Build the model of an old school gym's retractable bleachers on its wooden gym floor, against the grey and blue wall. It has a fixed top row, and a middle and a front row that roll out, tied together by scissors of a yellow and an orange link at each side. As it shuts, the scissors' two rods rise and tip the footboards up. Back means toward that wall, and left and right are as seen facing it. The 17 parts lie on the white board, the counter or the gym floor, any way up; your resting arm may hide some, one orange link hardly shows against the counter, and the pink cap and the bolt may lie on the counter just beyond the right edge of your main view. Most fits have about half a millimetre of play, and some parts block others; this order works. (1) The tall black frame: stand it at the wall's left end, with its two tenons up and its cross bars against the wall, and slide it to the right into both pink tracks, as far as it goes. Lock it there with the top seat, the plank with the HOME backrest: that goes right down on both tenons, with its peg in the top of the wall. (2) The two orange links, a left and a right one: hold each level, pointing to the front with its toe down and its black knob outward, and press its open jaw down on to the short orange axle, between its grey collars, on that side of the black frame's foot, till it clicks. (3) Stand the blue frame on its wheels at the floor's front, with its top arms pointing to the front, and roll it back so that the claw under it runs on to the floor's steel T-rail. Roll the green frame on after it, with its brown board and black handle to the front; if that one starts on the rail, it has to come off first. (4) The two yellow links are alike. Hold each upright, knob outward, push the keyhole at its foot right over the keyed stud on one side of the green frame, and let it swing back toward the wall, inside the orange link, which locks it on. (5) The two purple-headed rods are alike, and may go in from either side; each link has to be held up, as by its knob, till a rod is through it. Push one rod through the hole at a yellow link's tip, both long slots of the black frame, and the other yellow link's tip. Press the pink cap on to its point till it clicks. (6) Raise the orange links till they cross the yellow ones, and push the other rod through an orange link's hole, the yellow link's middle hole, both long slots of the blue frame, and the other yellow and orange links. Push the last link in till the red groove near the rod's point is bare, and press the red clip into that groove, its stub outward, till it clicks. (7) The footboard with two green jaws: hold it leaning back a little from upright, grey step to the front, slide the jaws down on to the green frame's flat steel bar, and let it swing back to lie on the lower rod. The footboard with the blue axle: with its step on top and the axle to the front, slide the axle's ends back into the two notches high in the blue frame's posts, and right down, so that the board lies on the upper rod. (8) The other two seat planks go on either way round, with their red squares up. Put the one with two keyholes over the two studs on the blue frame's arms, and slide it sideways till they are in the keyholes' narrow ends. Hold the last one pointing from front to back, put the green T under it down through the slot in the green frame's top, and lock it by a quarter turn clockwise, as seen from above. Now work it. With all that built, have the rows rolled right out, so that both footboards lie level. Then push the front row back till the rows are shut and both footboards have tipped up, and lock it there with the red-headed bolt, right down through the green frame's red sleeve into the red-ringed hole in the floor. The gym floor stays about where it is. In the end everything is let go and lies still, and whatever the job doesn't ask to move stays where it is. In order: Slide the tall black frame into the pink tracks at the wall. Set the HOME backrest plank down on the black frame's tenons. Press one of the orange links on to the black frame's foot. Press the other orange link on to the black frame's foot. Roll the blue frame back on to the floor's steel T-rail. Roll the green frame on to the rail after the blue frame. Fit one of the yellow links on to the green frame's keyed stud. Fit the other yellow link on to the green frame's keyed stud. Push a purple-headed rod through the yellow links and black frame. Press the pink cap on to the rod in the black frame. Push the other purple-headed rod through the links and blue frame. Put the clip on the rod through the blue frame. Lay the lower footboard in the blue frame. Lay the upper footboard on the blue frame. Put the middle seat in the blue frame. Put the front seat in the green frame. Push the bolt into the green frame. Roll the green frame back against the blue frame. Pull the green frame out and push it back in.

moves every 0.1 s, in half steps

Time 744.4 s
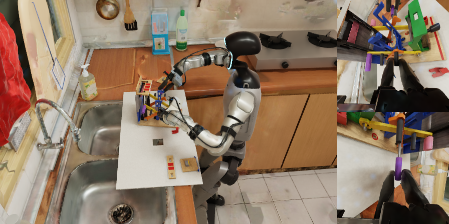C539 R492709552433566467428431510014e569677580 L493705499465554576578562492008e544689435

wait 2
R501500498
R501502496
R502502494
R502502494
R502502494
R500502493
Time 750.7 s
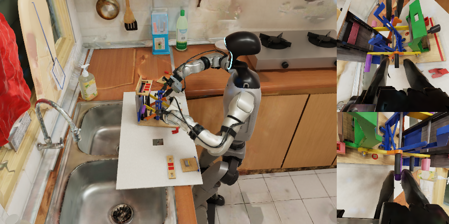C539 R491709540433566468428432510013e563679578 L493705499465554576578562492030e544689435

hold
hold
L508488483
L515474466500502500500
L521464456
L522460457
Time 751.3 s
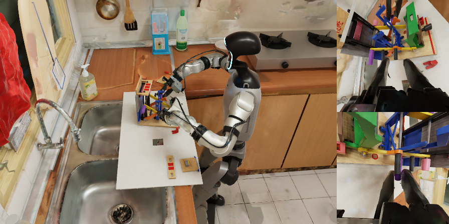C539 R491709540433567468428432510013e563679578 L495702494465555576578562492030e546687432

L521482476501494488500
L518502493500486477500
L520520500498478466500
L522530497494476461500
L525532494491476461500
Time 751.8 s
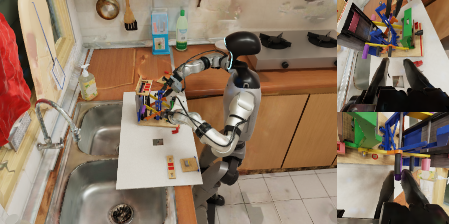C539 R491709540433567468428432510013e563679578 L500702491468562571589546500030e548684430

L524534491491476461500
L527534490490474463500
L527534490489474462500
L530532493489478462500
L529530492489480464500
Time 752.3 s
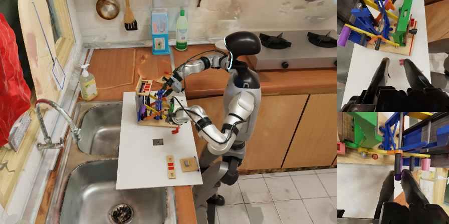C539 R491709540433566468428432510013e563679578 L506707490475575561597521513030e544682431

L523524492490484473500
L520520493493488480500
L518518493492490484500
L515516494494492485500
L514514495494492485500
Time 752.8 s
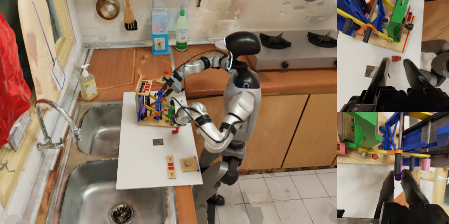C539 R491709540433566468428432510013e563679578 L510710489482581555598508520030e542682433

L514514495495492486500
L512512497494492488500
L507510498496496492500
L501506498
L500506497
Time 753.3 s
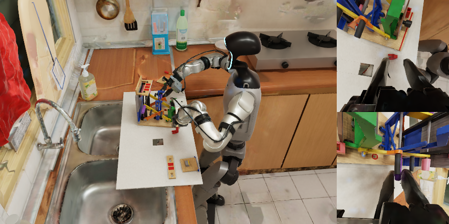C539 R491709540433566468428432510013e563679578 L512712489485584553597503522030e541682434

L497504498
L497504498
L497504498
hold
hold
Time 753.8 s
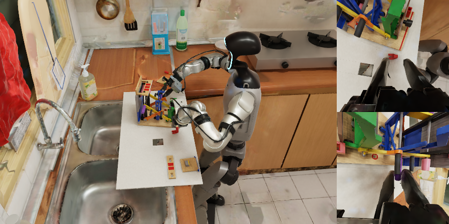C539 R491709540433566468428432510013e563679578 L512712489486584553597503523030e541682434

hold
hold
L499514504496498499500
L498524509493498500500
L497528510491498498500
L496520505493498500500
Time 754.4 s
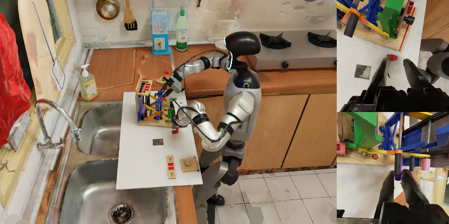C539 R491709540433566468428432510013e563679578 L512716490487586550597502523030e539684436

L496516505493498500500
L495514506494500501500
L497514508493500500500
L495516506493500500500
L497514508e490492507
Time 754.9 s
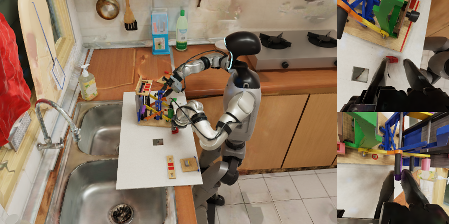C539 R491709540433566468428432510013e563679578 L511719491486588545597503523030e538684438

L496514505496498499500e491490506
L502508507
L501504506
L502500504
L502498504
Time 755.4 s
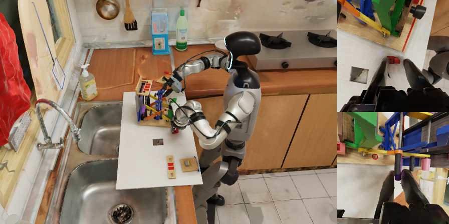C539 R491709540433566468428432510013e563679578 L511721491487589544597502524030e537683439

L501498506
L500498503
hold
hold
L500500500499502502470
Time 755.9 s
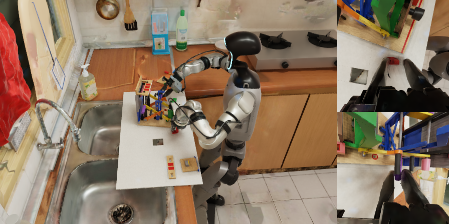C539 R491709540433566468428432510013e563679578 L511721492487589544597503524023e537683439

L500500500499500502470
L500500500500500500484
L500500500500500500491
L500500500500500500491
L498500499500500500491
hold
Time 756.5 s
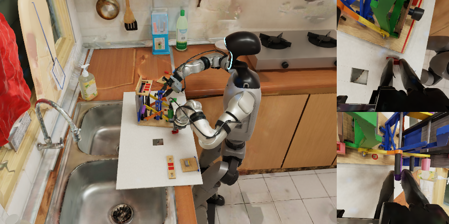C539 R491709540433566468428432510013e563679578 L511720492487589544597503523010e537683439

hold
hold
hold
L500470500510500503491
L502440501524500505491
L501444496529490494491
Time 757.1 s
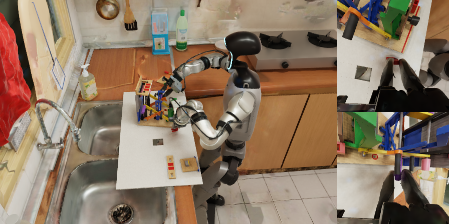C539 R491709540433566468428432510013e563679578 L511715491485585550597502525010e538682437

L499464492528482483491
L497480488526476475491
L495486484526474472491e522498481
L498486486529476472491e523498480
L499484492530478473491
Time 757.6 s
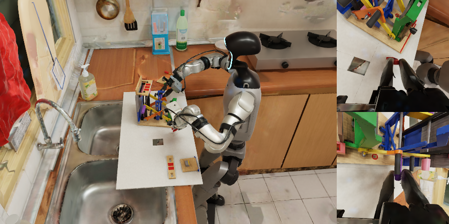C539 R491709540433566468428432510013e563679578 L510712488490577563589478540010e543683433

L498482496532478474491
L496480495532476474491
L496480495533478472491
L495480494532478474491e517500488
L492478494532478474491e517496488
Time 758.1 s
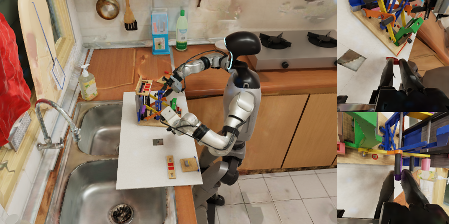C539 R491709540433566468428432510013e563679578 L509709486492564576576455547010e546686431

L489476494534476475491
L486474495535476476491
L482472494535476476491
L480470493535478476491
L480470493535478476491e506498495
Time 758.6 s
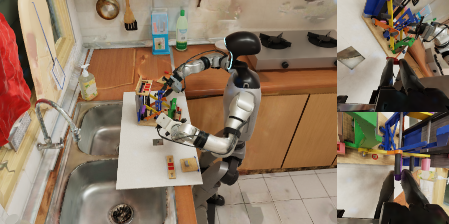C539 R491709540433566468428432510013e563679578 L505704484486544588555429545010e548687431

L476470492535478476491e506496495
L472470494537478477491
L468472499540478477491
L467470501538480479491
L463472503538480479491
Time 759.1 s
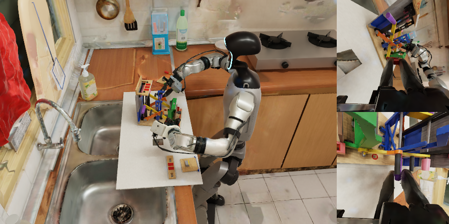C539 R491709540433566468428432510013e563679578 L498700483475524594535412532010e548689432

L461476506538482479491
L459482515538484476491
L457488521538484476491
L463498533535488473491
L471506536528492476491e480532547
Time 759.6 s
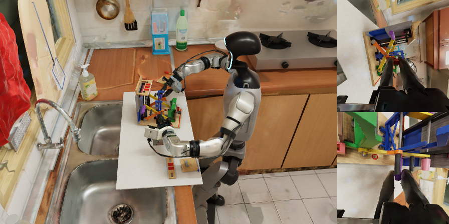C539 R491709540433566468428432510013e563679578 L490698487466506594517402512010e544693437

L476504532521494478491e481528546
L484502518512496487491
L492502514505498496491
L502498521
L505498524
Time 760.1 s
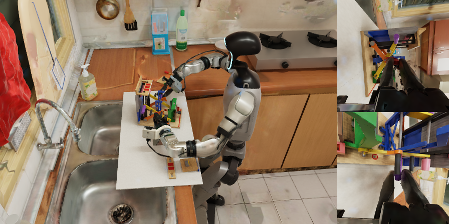C539 R491709540433566468428432510013e563679578 L487701492463501593506400504010e542697444

L506498522e499518524
L504498521e498518526
L506500519
L504498515
L506494515
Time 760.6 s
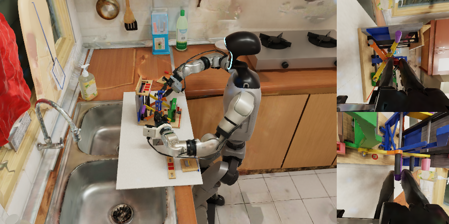C539 R491709540433566468428432510013e563679578 L487701496463500593506400503010e542700448

L506496509
L505496506
L505494506
L505494506
L505494506
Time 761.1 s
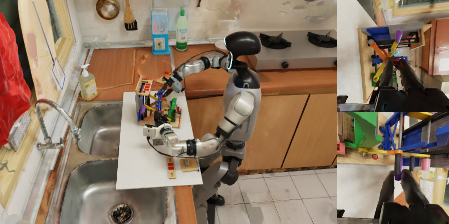C539 R491709540433566468428432510013e563679578 L487701496463501593507400504010e542700448

L505496506
L504496505
L503498502
hold
hold
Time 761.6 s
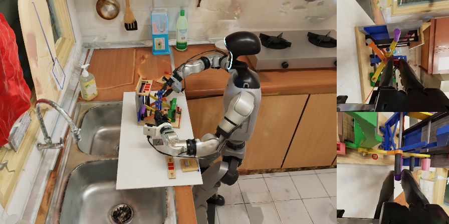C539 R491709540433566468428432510013e563679578 L488701497464500593508400503010e542700448

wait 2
R499502502 L500502503
R499500502 L501502506
R500502503 L499502504
L499502504
L499502504
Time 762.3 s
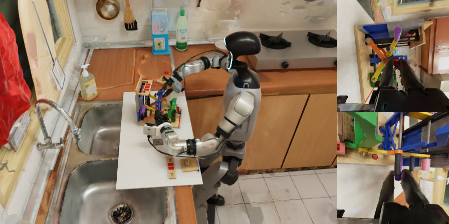C539 R491709540433566468428432510013e563679578 L488701498465500594507400502010e542701449

L499502504
L498504503e496504515
L498504503e496504515
L498506503
L496506499
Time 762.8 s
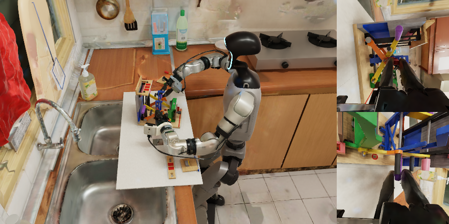C539 R491709540433566467428431510013e563680578 L488702499465500594507400502010e542702451

L498504503
hold
L497502500
hold
hold
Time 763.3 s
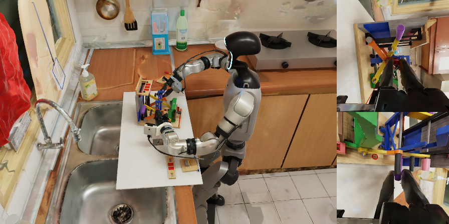C539 R491709540433566467428431510014e563680578 L488702499464500593507400502010e542702451

hold
hold
hold
L499502502
L497506500
L498506499
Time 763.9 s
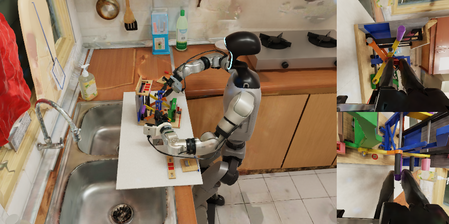C539 R491709540433566467428431510014e563680578 L487703499464500593508400502010e542702451

L500506497
L498506496
L498506496
L500508497
L500508497
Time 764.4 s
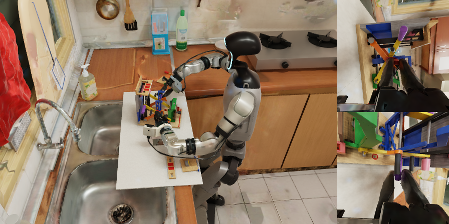C539 R491709540433566467428431510014e563680578 L487703499465499594508400502010e542701451

L498508499
L498512499
L498514499
L498516499
L497516500
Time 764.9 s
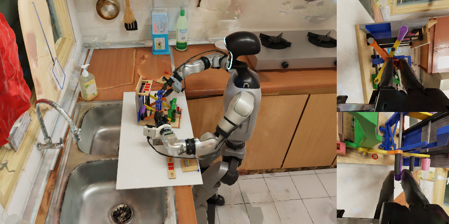C539 R491709540433566467428431510014e563680578 L487704499465497594509400500010e542701451

L497518500495500496491
L497516500495498496491
L498516499495498496491
L498514499494498498491
L498516499492498497491
L498514499495498496491
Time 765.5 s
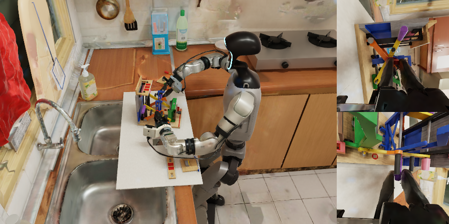C539 R491709540433566467428431510014e563680578 L487704499465496594509400499010e542701450

L498514499495498496491
L500500500500500500491
hold
hold
L500494500
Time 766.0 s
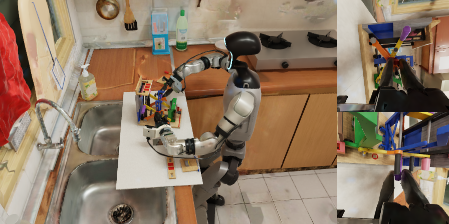C539 R491709540433566467428431510014e563680578 L487705499465499594508400502010e542701450

L500494500
L500494500
L503492500
L503490500
L501490498
L502490501
L502490501
L502490501
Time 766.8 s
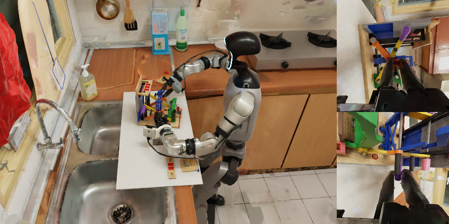C539 R491709540433566467428431510014e563680578 L487704499465499594508400501010e542701450

L502492501
L500496500
hold
hold
L500504500
L500504500
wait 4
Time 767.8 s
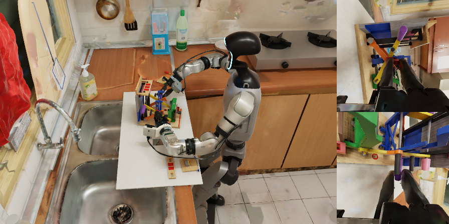C539 R491709540433566467428431510014e563680578 L487703499465497594508400500010e542701451

hold
L500504500
L500504500
L500506500
L500506500
L500508500
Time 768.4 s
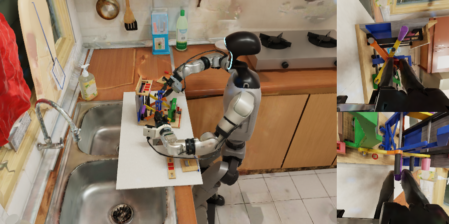C539 R491709540433566467428432510014e563680578 L487704499465497594509400500010e542701450

L500510500
L500510500
L499512502
L497514500
L497516500
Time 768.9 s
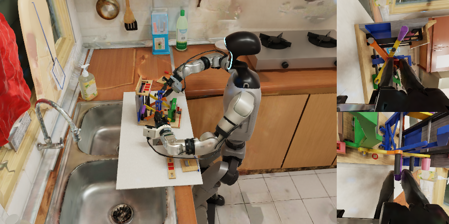C539 R491709540433566467428432510014e563680578 L487704499466495594509400498010e541701450

L499516502
L497516500
L499516502e502498491
L497516500
L500510500
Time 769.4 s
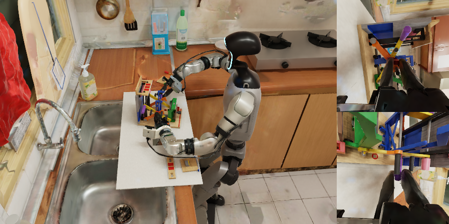C539 R491709540433566468428431510013e563679578 L487705499466496594510400500010e541700449

L500508500
L500508500
L500508500
L500506500
L500506500
L500506500
L500506500
L500506500
L500502500
L501500498
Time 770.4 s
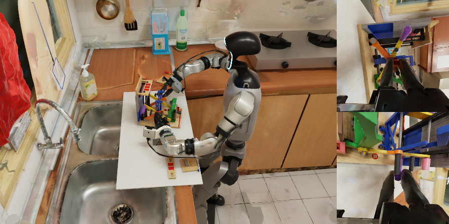C539 R491709540433566468428431510013e563679578 L487705499465496594509400499010e541700449

L501496498
L503494500
L501496498
L501496498
L501496498
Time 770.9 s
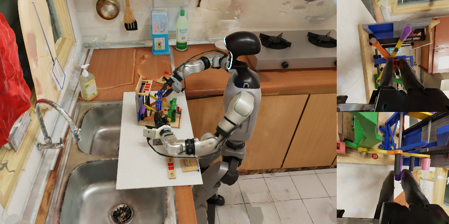C539 R491709540433566467428431510013e563679578 L487705499465498594508400500010e542700449

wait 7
L500496500
L500494500
L500494500
L502494501
L502494501
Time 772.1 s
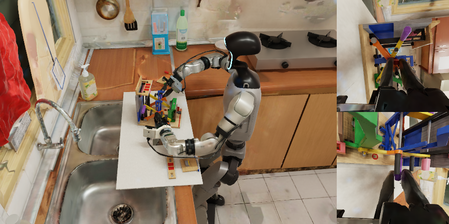C539 R491709540433566467428431510013e563680578 L487705498465499594508400501010e542700449

L502494501
L502494501
L502494501
L502494501
L500496503
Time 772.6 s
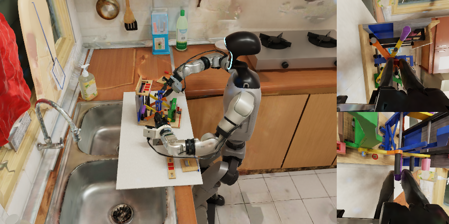C539 R491709540433566467428431510013e563680578 L487705498465499594508400502010e542701449

L499496502
L499496502
hold
hold
hold
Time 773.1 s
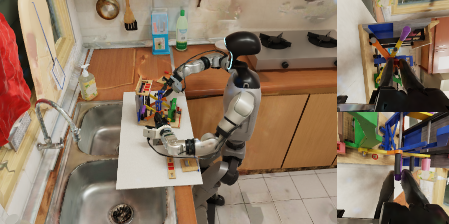C539 R491709540433566467428431510014e563680578 L487705498465498594508400501010e542700449

hold
hold
hold
hold
L500504500
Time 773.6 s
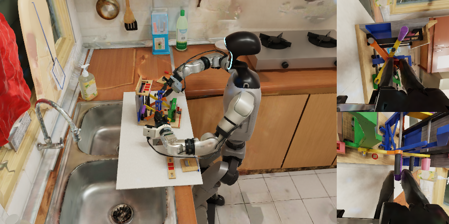C539 R491709540433566467428431510014e563680578 L487704499465497594509400500010e542700449

L500506500
L501504498
L500506500
L498506499
L498510499
L498512499
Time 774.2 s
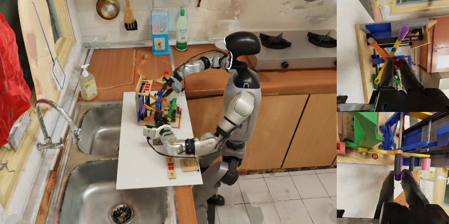C539 R491709540433566468428432510014e563680578 L487704499465496594509400499010e542700449

L498514499
L497516500
L497516500
L497518500
L497516500494498498491
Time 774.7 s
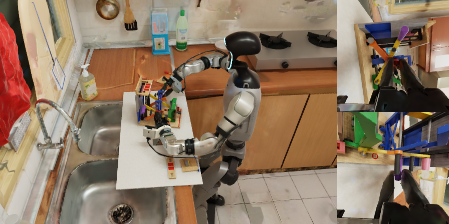C539 R491709540433566468428432510014e563679578 L487704499466493594509401496010e541700449

L497516500494498498491
L497516500494498498491
L497516500494498498491
L498514499494498498491
L498510499492498497491
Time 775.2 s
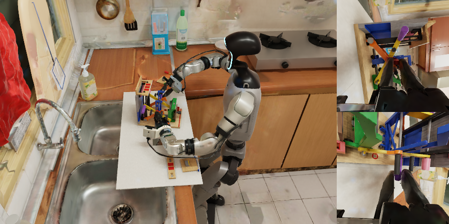C539 R491709540433566468428431510014e563679578 L487704499466494594509400497010e541700449

L498510499494498498491
L500506500
L500506500
L500506500
L500506500
L500506500
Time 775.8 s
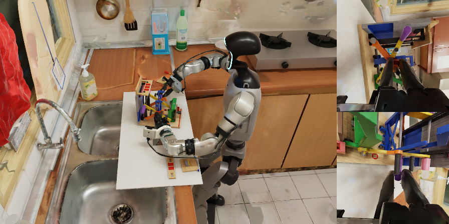C539 R491709540433566468428431510014e563679578 L487705499465496594509400499010e542700449

L500506500
L500504500
L500504500
L500504500
hold
R500500500500500500518 L500502500498500499514
R501500498500500500518 L501498498498502499507
R500500500500500500514
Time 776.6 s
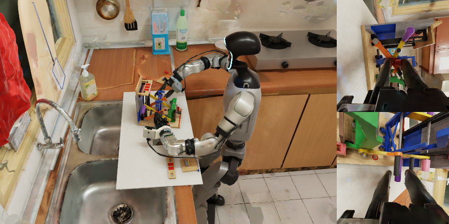C539 R491709540433566467428431510029e563680578 L487706499464498593508400501018e542701449

L503492500
R499500504 L501494498
R499500504 L501494498
L501494498
L500494500
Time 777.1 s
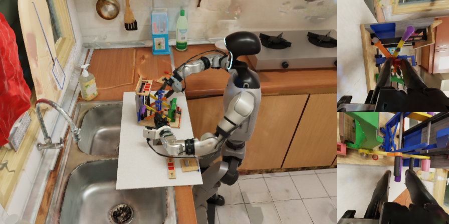C539 R491709540433566467428431510030e563680578 L487706499465498594508400501017e541700449

L500494500
L498494499
L498494499
L498496499
hold
